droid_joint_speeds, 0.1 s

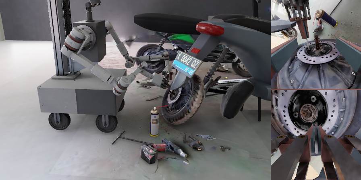R joints 145 -91 -156 -79 5 65 -61, 620 63 309, 81 26 -52, 31 56 77, 6. L joints -118 -80 102 -73 -77 85 141, 595 163 316, 2 -90 -44, -47 38 -80, 78. Camera 514 -1775 953, -9 93 -34, 99 10 0

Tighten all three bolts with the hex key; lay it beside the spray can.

[0.01, 0.01, -0.03, -0.01, 0.00, -0.01, 0.92, 1.00, 0.00, 0.00, 0.00, 0.00, 0.00, 0.00, 0.00, 0.00]
